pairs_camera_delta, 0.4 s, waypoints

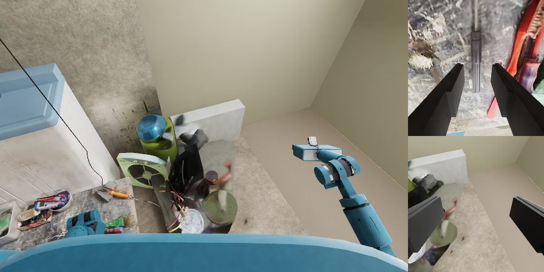R 441 50 863, 5 -13 99, 100 0 -5, 72. L -501 539 970, 2 67 75, -10 -74 66, 30. Base. Camera 1120, -1 -66 -75

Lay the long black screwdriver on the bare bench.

L: position x=+0 y=+8 z=+9 rotation rx=+0.0 ry=+0.0 rz=-0.1 grip=-1 | base forward=+0 left=+0 turn_left=+0.0
